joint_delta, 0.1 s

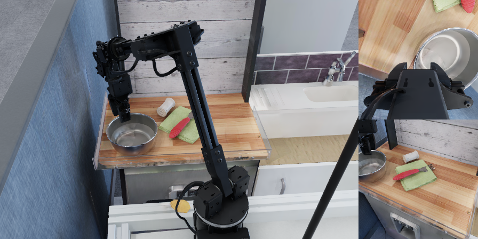R joints 34 27 0 -1 72 93, 294 200 59, -15 -9 -98, -84 -51 18, 35. Camera -341 90 586, 75 -4 -66, -5 -100 0

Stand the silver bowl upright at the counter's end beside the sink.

R501508509501481500501
